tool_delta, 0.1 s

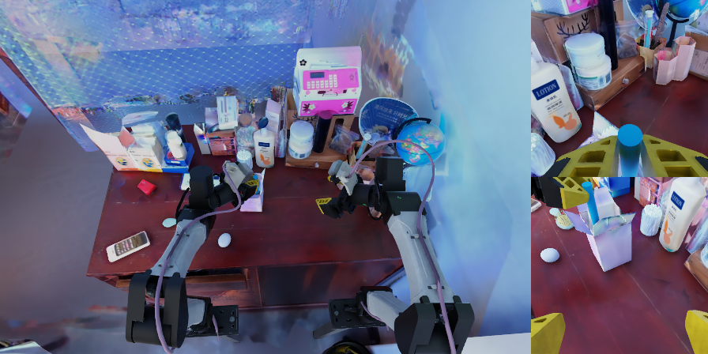R 161 737 396, -75 52 41, 49 2 87, 79. L -44 766 446, 76 29 57, 60 0 -80, 14. Camera 974, -1 86 51, 100 1 0

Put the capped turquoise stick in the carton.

R500500500500500500501 L481498507501498498486
